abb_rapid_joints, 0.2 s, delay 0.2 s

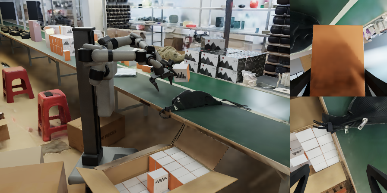R joints -79 91 -60 -116 9 -9 -67, 412 -271 639, 31 19 -93, 85 38 36, 83. L joints -87 55 -73 -127 -80 -27 -55, 485 48 646, 88 -5 -47, 24 90 35, 62. Camera 455 -1688 1092, -10 93 -34, 99 11 0
T_ROB_R: MoveAbsJ [-78.6,90.8,-59.5,-116.4,8.7,-8.5,-67.2], vmax, fine, tool0;
T_ROB_R: g_MoveTo 82.6;
T_ROB_L: MoveAbsJ [-87.2,55.0,-72.7,-127.0,-80.4,-26.5,-55.0], vmax, fine, tool0;
T_ROB_L: g_MoveTo 61.7;

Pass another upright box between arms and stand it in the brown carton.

T_ROB_R: MoveAbsJ [-80.1,86.0,-55.9,-116.3,10.1,-11.3,-70.4], vmax, fine, tool0;
T_ROB_R: g_MoveTo 84.3;
T_ROB_L: MoveAbsJ [-89.5,52.4,-71.8,-128.4,-81.3,-29.4,-53.1], vmax, fine, tool0;
T_ROB_L: g_MoveTo 21.3;
